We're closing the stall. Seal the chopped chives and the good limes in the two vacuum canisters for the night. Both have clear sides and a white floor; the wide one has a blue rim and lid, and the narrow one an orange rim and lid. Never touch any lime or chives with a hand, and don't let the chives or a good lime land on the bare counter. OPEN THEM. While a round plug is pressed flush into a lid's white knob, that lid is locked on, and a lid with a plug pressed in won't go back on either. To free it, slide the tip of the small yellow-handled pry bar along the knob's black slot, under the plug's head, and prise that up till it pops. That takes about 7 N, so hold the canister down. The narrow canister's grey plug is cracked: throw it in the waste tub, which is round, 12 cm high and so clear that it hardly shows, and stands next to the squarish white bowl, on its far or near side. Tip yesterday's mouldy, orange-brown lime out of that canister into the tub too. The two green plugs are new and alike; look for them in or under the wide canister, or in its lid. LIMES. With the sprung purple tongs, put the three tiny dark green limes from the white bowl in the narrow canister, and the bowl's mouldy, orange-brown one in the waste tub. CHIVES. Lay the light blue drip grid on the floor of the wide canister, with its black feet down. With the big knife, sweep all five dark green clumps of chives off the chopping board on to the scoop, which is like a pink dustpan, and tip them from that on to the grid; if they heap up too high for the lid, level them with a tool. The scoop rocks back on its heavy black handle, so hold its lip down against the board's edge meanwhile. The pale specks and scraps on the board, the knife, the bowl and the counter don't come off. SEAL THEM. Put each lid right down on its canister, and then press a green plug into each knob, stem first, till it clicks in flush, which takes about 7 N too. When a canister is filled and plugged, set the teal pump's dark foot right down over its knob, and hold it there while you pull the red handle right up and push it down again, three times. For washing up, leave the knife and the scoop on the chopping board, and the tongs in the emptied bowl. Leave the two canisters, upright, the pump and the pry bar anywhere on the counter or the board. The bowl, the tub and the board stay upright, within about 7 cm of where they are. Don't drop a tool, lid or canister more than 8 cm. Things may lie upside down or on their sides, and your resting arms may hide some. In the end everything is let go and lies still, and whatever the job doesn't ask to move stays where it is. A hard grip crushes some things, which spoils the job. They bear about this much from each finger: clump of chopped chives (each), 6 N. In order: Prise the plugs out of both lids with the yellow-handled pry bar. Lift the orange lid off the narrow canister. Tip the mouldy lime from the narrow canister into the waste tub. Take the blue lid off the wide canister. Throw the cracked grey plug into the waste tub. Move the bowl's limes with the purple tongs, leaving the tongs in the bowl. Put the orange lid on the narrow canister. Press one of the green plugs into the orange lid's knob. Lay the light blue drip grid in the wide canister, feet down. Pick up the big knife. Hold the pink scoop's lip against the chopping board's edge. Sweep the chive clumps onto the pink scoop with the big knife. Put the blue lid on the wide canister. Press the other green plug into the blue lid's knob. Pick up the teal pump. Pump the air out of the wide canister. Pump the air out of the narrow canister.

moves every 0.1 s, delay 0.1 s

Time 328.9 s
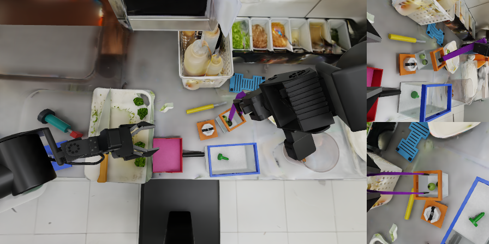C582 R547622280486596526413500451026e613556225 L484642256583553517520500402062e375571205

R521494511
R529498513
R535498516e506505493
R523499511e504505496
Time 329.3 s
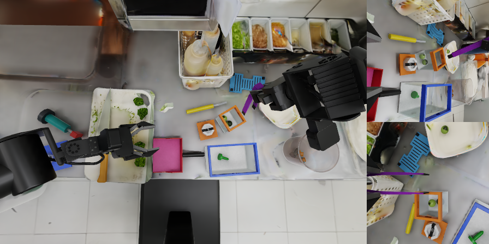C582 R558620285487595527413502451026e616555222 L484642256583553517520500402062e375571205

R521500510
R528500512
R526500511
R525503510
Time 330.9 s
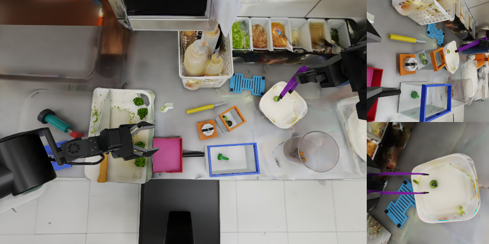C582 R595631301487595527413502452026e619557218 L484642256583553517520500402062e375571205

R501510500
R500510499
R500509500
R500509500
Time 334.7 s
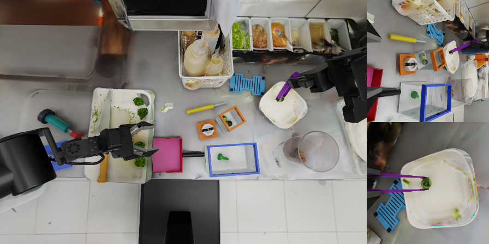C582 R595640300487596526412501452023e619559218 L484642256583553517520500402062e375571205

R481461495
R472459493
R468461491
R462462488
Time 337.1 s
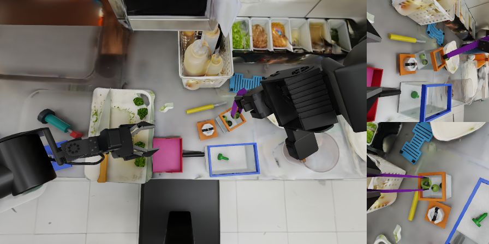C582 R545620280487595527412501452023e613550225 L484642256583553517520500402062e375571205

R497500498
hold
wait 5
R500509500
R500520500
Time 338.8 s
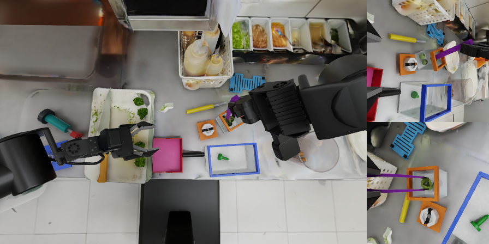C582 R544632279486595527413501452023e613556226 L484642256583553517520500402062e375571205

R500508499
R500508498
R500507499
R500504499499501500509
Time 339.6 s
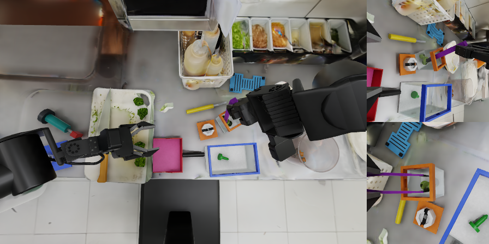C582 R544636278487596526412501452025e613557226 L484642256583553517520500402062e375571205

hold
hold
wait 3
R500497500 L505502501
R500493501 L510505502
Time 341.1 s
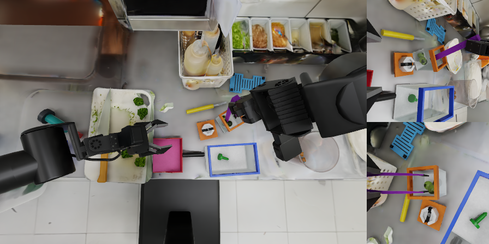C582 R544630279487596526412501453025e613555226 L494647258582556516519500402062e381575215

R499489502 L514507502
R499489502 L514507503499500501500
R500489502 L513507502
R500488502 L513507503500500502500
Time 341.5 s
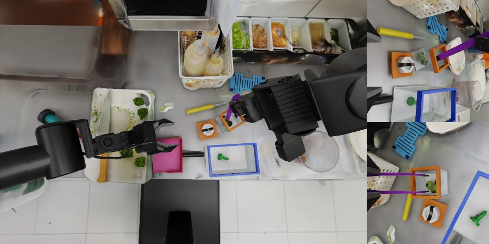C582 R544627279487596526412501453025e612553226 L499650259580557516519500402062e385577220

R500488502 L512508503
R500491502 L510504502
R500494502 L509505501
R500494502 L511507502499500501500
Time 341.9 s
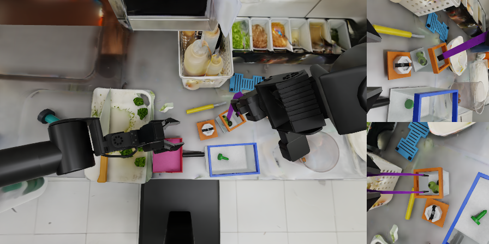C582 R544624279487596526412501453025e612552226 L504652260580558516519501402062e389579224

R501493502 L513508502
R501493502 L513507503500500502500
R501493501 L512508503
R501493501500501500500 L514506503
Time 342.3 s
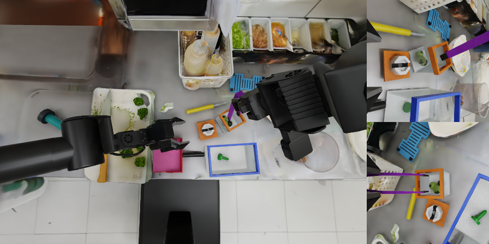C582 R544622280487596526412501453025e612551226 L508655261578560516519500402062e393581227

R502493502 L513507503499500501500
R502495502 L509505502
R502497501500501501500 L509505502
R502498500 L511507503500500502500
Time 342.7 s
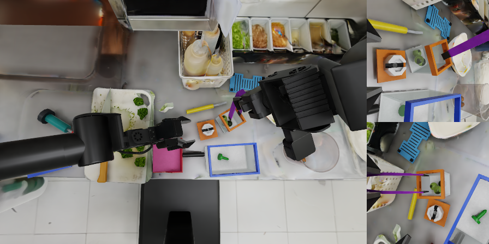C582 R544621280487596526411500454025e612550225 L513658262578561515519500402062e397583230

R503498501 L513508502
R502498501500501500500 L514506503
R503498501500502500500 L513507503499500501500
R503498501 L513507502
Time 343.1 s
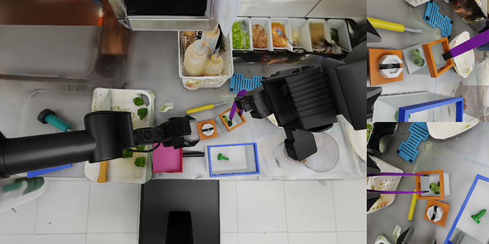C582 R545620280487596525411500455025e613551225 L518661263576563515519500402062e402585233

R503499501499501501500 L513507503500500501500
R502499501 L510507502
R508499501499504501500 L506503501
R513499501497507501500
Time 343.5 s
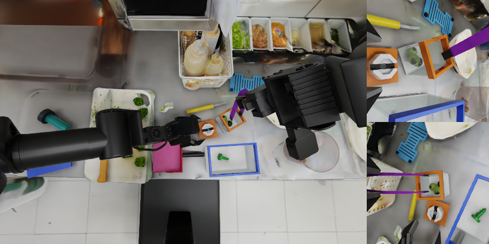C582 R546620280486596525410498457025e613551224 L522663264576564515519500402062e407587235

R512499502498506501500
R511498502498506502500e506506494
R513498501497507502500e507506493
R515500501497508502500
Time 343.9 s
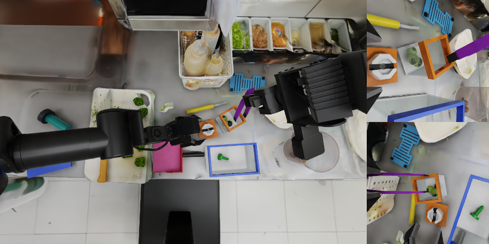C582 R551620280486597522406495466025e615552222 L522663264576564515519500402062e407587235

R512500501498506502500
R512500501497506502500
R513500501497507502500
R516500502497508501500
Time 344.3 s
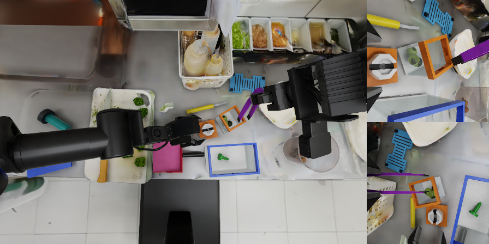C582 R556620281485597519404490475025e617553220 L522663264576564515519500402062e407587235

R516499502497508502500
R513499502498507502500
R513499502497507502500
R514499502497507502500
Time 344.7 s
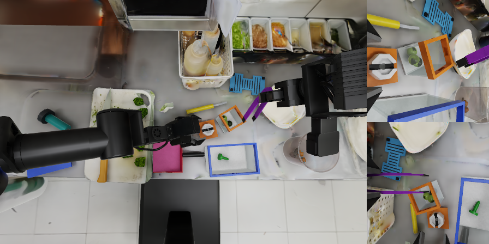C582 R562620281485597516402487486025e619553217 L522663264576564515519500402062e407587235

R516499502497508501500
R514498501497507501500
R514498502497507502500
R515499502497508502500
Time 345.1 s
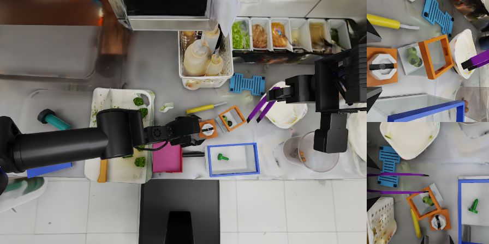C582 R567620281484598513401484497025e621553215 L522663264576564515519500402062e407587235

R515499502497508502500
R515499502498507502500
R516499502498508502500
R515498501497508502500
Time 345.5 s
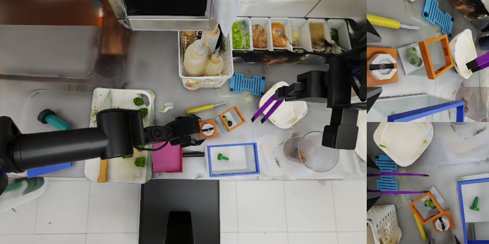C582 R573621282482598511402481509025e622554214 L522663264576564515519500402062e407587235

R514498502497507502500
R514499503497507502500
R515499502497508501500
R515499501497508501500e503506496
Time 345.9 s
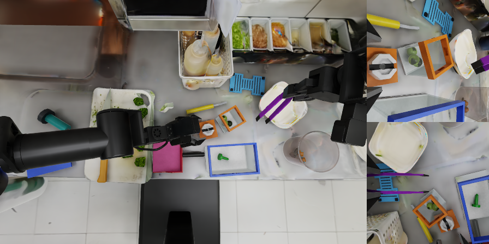C582 R579620282480598508404479520025e623554212 L522663264576564515519500402062e407587235

R515499502497508502500e503506496
R513500501497507503500
R514500501497507502500
R515500501497508502500
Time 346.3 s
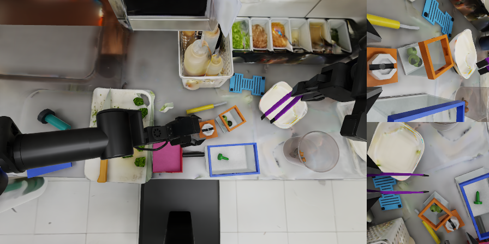C582 R584620283478597506408478532025e624556211 L522663264576564515519500402062e407587235

R515500501497508502500
R515500501497507502500
R515500501496507502500
R515501500496507502500
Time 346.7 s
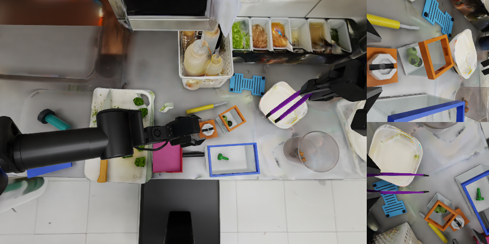C582 R590620283476597504413477543025e624556210 L522663264576564515519500402062e407587235

R514501501497508502500
R514501501497508502500
R515500501497508502500
R515501501496508502500
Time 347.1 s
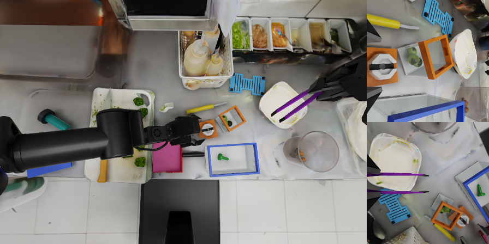C582 R596620284473596502419476553025e624557210 L522663264576564515519500402062e407587235

R515502501496509502500
R513503501497508501500
R513503500496508502500
R514503500496509503500
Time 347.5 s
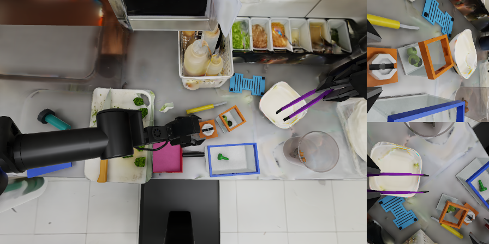C582 R601621284471596500426477564025e624557210 L522663264576564515519500402062e407587235

R512504501497508501500
R511505501496508501500
R512505501496509503500
R510505500497507502500
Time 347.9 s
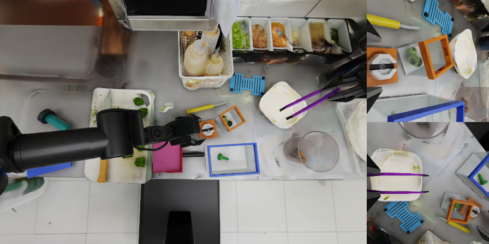C582 R606622284467595499436479574025e624558210 L522663264576564515519500402062e407587235

R509506500497507501500
R510508501496509502500
R507506500497506502500
R506508499497506502500
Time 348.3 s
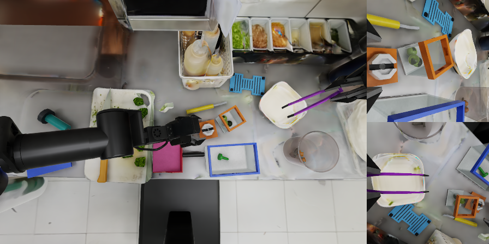C582 R610625285465593499445480581025e624560210 L522663264576564515519500402062e407587235

R507509500496509502500
R506508500497507501500
R505508500497506502500e500508500
R505511500496509503500e499510500
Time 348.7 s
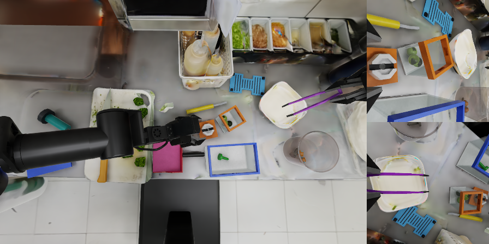C582 R613628285462593498454483587025e624561210 L522663264576564515519500402062e407587235

R503509500497506502500
R503509500498505502500
R502511501497508502500
R502510500497506501500
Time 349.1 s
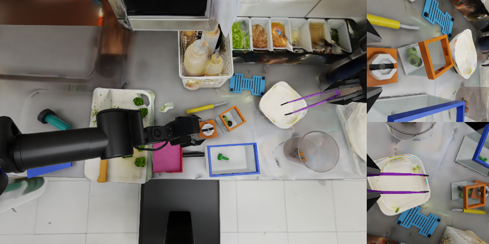C582 R614632285459591498464486592025e623564211 L522663264576564515519500402062e407587235

R501510499497505502500
R501512500497507502500
R501513499497507501500
R500512499497506502500
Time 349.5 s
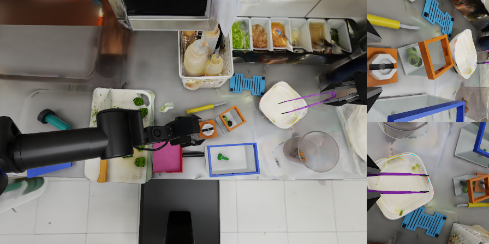C582 R615636285457590498474489596025e623566211 L522663264576564515519500402062e407587235

R500513499497507502500
R501515499497507502500
R500514499497507502500
R501515500496508502500
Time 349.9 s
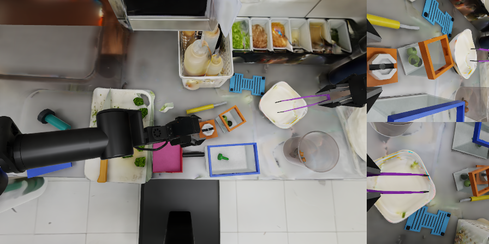C582 R615642285454589499484492598025e623568211 L522663264576564515519500402062e407587235

R499514499496507502500
R500514499497506502500
R500513499497506502500
R501513499497506501500
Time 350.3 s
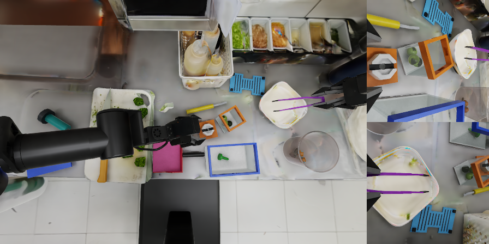C582 R615647285451587500494497600025e622570212 L522663264576564515519500402062e407587235

R500511500498505501500
R500510500498505501500
R500509500498503501500
R500508500
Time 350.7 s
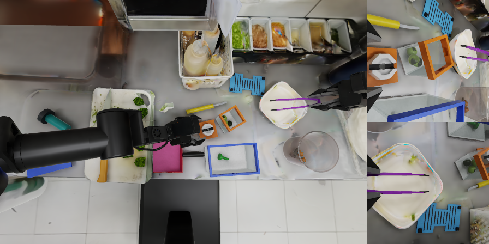C582 R616652285450586501502500600025e621572212 L522663264576564515519500402062e407587235

R499507500500501500500
R499506500500502501500
R500506499
R500504499
